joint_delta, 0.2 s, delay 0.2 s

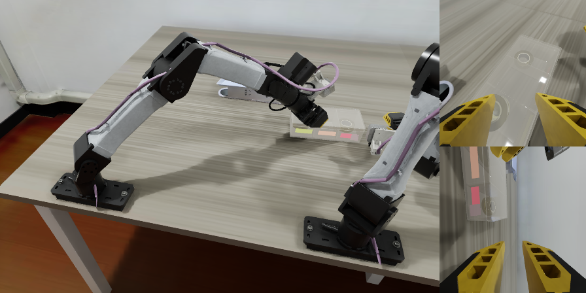R joints -42 105 24 59 -65 -107, 337 -409 98, 89 41 -17, 17 2 98, 27. L joints -54 144 115 -13 0 0, 384 -225 68, 44 -61 -65, -81 -58 -1, 61. Camera -412 -124 608, 73 18 -66, 23 -97 -1

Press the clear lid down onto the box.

R478407552254511535541 L501342365519506500533
